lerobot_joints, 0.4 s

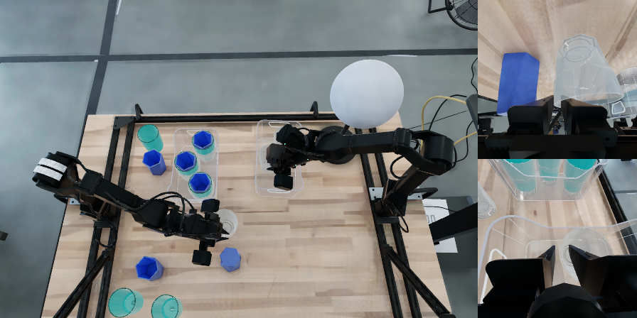R joints -22 96 54 -14 -5 -16, 135 -84 89, 13 57 -81, 99 -10 9, 21. L joints -17 94 41 10 -10 -3, -93 66 81, -5 -74 -67, 99 -14 9, 9. Camera -285 20 1018, 43 0 -90, -1 -100 -1
{"right_j1.pos": -21.6, "right_j2.pos": 95.7, "right_j3.pos": 54.2, "right_j4.pos": -14.0, "right_j5.pos": -4.8, "right_j6.pos": -15.7, "right_grip.pos": 26, "left_j1.pos": -17.1, "left_j2.pos": 94.5, "left_j3.pos": 41.4, "left_j4.pos": 10.2, "left_j5.pos": -10.0, "left_j6.pos": -2.8, "left_grip.pos": 11}

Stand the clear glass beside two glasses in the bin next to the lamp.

{"right_j1.pos": -13.8, "right_j2.pos": 88.8, "right_j3.pos": 64.4, "right_j4.pos": -29.8, "right_j5.pos": -0.2, "right_j6.pos": -3.7, "right_grip.pos": 33, "left_j1.pos": -16.3, "left_j2.pos": 85.9, "left_j3.pos": 51.4, "left_j4.pos": -8.2, "left_j5.pos": -8.9, "left_j6.pos": -1.7, "left_grip.pos": 0}
